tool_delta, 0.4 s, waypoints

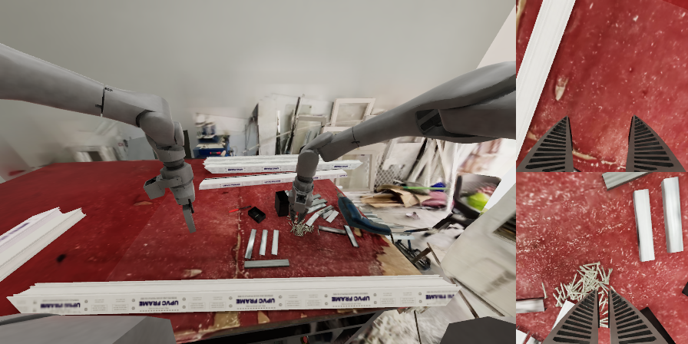R 179 539 484, 0 100 4, -95 -1 32, 14. L -262 443 402, 0 100 0, -41 0 91, 91. Base. Camera 595, 0 49 87, 100 0 0

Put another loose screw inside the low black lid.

R501388502501505476502 L500500500500500500501 B500500500
